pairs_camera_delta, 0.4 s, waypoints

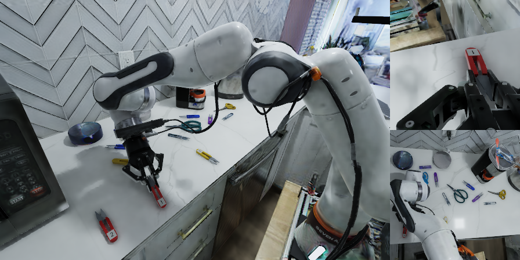R -125 169 565, 44 86 -27, -84 28 -46, 20. Camera 478, 5 -84 -53

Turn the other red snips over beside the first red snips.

position x=-11 y=-8 z=+5 rotation rx=+18.1 ry=-13.3 rz=+9.6 grip=-20
